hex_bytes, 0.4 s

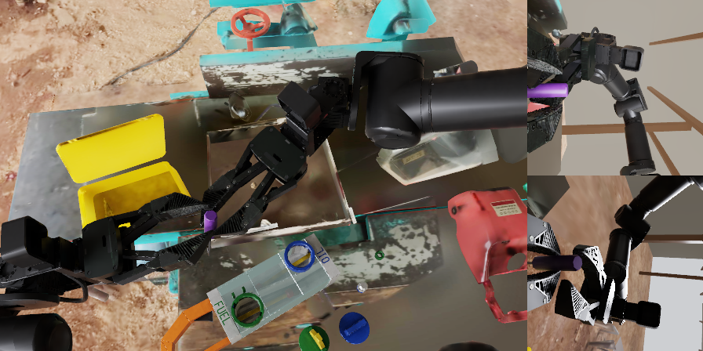R -75 530 207, -70 26 -66, -70 -7 71, 18. L -79 505 207, 95 -18 26, 27 1 -96, 38. Camera 757, 0 88 48, 100 0 0

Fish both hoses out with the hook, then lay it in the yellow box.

8357AC77E7877E5836FFF7A78495EC82C77E7F6005
